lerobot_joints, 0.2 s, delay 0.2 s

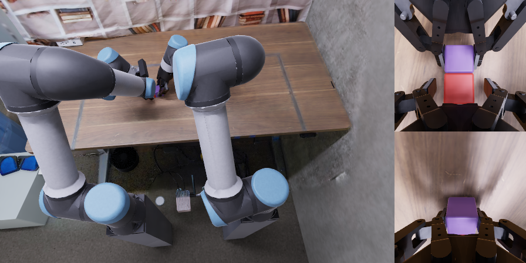R joints -168 -54 98 -136 -65 92, 573 117 28, -7 42 -90, -99 -17 0, 39. L joints -193 -62 116 -154 -113 65, 564 159 32, 7 -41 -91, -99 -17 0, 72. Camera -177 -26 946, 48 -2 -88, -9 -100 -2
{"right_j1.pos": -167.9, "right_j2.pos": -53.6, "right_j3.pos": 98.1, "right_j4.pos": -135.5, "right_j5.pos": -64.7, "right_j6.pos": 92.4, "right_grip.pos": 46, "left_j1.pos": -192.8, "left_j2.pos": -61.7, "left_j3.pos": 115.7, "left_j4.pos": -154.1, "left_j5.pos": -112.8, "left_j6.pos": 65.5, "left_grip.pos": 85}

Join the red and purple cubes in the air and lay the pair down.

{"right_j1.pos": -167.8, "right_j2.pos": -53.4, "right_j3.pos": 98.3, "right_j4.pos": -135.8, "right_j5.pos": -64.9, "right_j6.pos": 92.5, "right_grip.pos": 8, "left_j1.pos": -192.8, "left_j2.pos": -62.3, "left_j3.pos": 115.7, "left_j4.pos": -153.5, "left_j5.pos": -112.7, "left_j6.pos": 65.4, "left_grip.pos": 85}
